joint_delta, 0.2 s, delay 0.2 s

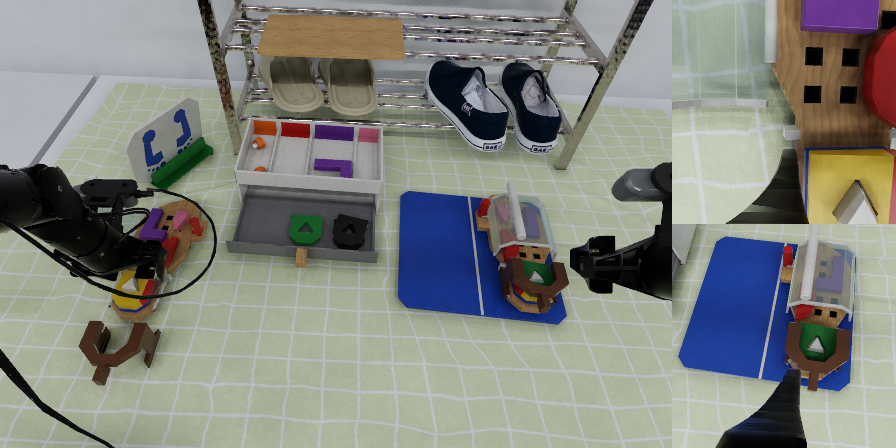R joints 4 55 -41 1 39 0, 270 -277 201, 65 6 -76, 8 -100 0, 65. L joints 6 94 -49 -12 36 17, 319 314 41, 23 -9 -97, -3 -100 8, 67. Camera -20 18 579, 64 1 -77, 5 -100 2

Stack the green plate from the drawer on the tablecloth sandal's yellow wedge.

R500500500500500500501 L430445436543570408501
